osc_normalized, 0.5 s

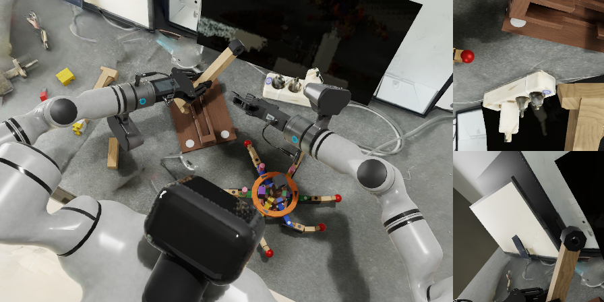R 392 127 241, 23 90 -38, 60 -44 -67, 45. L 409 240 197, 80 -43 -41, 46 89 -5, 20. Camera 2 -65 1013, 32 19 -93, 51 -86 0

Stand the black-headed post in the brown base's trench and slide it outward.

[0.000, 0.000, 0.000, 0.000, 0.000, 0.000, -0.41, 0.006, -0.132, 0.068, -0.052, -0.133, -0.102, 1.00]
